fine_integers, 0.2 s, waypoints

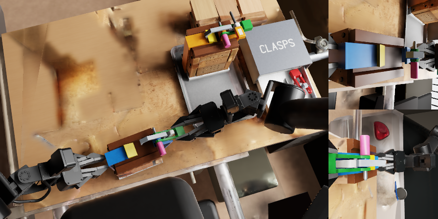R 308 -134 91, -8 98 -17, 100 8 -1, 26. L 285 90 76, 8 -79 -61, -99 -10 0, 18. Camera 118 -40 932, 30 -8 -95, -27 -96 0
30846,-13411,9084,-12750,-13695,-10542,2594,28535,8993,7577,17693,-15933,8724,1835

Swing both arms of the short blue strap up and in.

30852,-13427,9080,-12754,-13695,-10543,0,28472,8633,7852,17610,-15894,8807,1728
